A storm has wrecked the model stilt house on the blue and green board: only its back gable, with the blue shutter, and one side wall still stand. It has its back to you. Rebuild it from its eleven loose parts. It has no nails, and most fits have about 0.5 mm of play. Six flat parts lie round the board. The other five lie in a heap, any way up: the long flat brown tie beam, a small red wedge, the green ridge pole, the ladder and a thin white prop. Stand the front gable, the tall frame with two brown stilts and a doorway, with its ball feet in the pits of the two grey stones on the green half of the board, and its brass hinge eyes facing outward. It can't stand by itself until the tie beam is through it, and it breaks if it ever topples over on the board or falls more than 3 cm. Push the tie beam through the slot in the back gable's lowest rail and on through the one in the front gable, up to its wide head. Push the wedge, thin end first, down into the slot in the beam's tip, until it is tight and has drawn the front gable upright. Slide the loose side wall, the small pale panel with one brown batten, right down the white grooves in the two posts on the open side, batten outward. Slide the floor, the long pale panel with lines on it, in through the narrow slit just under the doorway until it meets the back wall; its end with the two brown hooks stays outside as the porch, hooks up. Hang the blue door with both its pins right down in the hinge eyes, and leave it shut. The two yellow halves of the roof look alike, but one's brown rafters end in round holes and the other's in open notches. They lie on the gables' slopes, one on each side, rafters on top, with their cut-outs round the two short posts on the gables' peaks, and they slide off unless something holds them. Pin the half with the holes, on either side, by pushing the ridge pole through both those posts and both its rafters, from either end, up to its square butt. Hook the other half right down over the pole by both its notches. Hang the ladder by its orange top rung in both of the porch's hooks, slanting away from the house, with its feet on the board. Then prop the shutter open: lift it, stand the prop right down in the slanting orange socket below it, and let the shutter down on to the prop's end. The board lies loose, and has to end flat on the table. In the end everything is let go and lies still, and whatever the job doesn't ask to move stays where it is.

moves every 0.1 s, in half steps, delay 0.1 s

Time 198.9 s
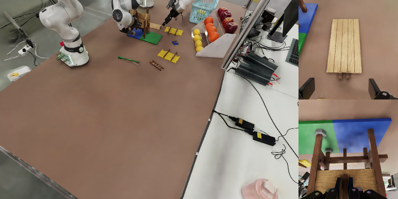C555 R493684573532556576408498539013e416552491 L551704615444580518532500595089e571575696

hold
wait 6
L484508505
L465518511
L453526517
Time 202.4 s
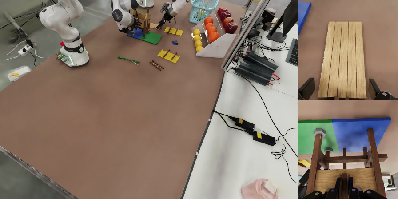C555 R493684573532556577408498539013e416551492 L539714619444581518531500595089e572577694

hold
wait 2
L498506502
L498512502
L498512502
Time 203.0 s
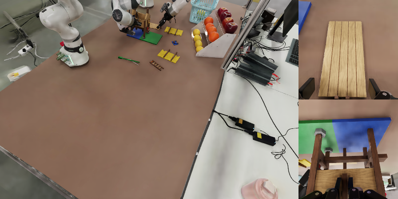C555 R493684573532556577408498539013e416551492 L539714619444581518531500595089e571577693

L498514502
L498516500
L498518498
L498518496
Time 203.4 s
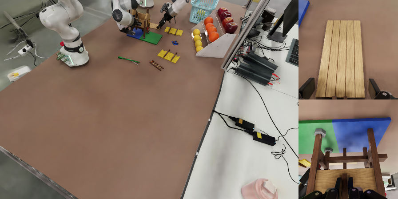C555 R493684573532556577408498539013e416551492 L539715620444581519531499595089e571577693

L496516494
L496514494
L495512492
L495512492
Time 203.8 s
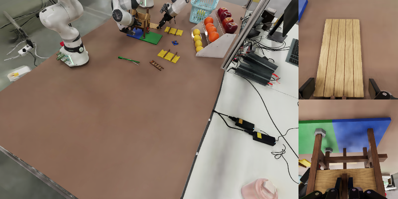C555 R493684573532556577408498539013e416551492 L540716620445581519531499595089e571577693

L494510494
L496508494
L498506496
L500502496
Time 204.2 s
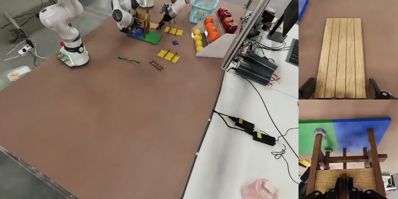C555 R493684573532556577408498539013e416551492 L539717619444581519531500595089e572579692

hold
hold
hold
hold
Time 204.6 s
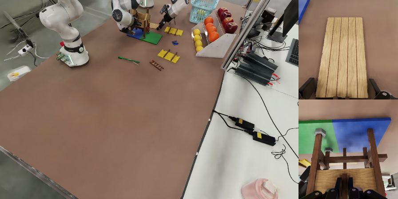C555 R493684573532556577408498539013e416551492 L539718619444581518531500595089e573579692

hold
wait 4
L500498502500500500478
L500498502500500500478
L500498502500500500482
